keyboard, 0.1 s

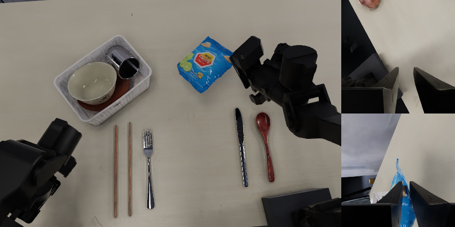R 154 643 308, -52 49 70, 43 86 -28, 9. L -283 623 -14, -40 90 -17, 43 35 83, 19. Camera 769, 0 96 26, 100 0 0

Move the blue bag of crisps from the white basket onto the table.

R> f5 x1
